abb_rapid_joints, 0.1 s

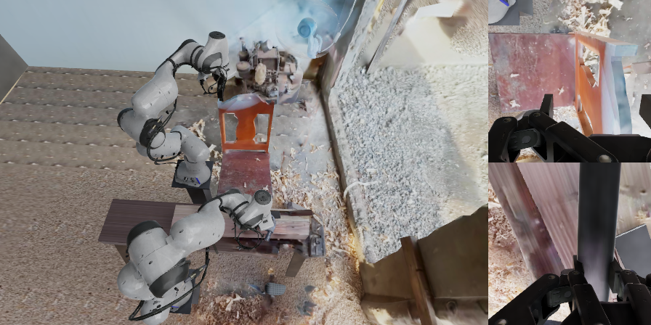R joints 7 3 34 -136 -1 137 61, 374 -6 156, -2 0 -100, 35 94 -1, 29. L joints 50 -46 6 -136 6 91 53, 150 599 440, -2 3 -100, 1 100 3, 88. Camera 333 -379 1391, -3 51 -86, 100 7 0
T_ROB_R: MoveAbsJ [6.6,2.5,33.9,-136.1,-1.1,137.5,60.8], vmax, fine, tool0;
T_ROB_R: g_MoveTo 29.4;
T_ROB_L: MoveAbsJ [50.2,-46.1,6.0,-135.6,6.0,90.6,53.4], vmax, fine, tool0;
T_ROB_L: g_MoveTo 88.5;

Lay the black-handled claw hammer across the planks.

T_ROB_R: MoveAbsJ [8.4,-6.3,35.5,-141.2,5.1,135.7,73.7], vmax, fine, tool0;
T_ROB_R: g_MoveTo 0.2;
T_ROB_L: g_MoveTo 88.8;
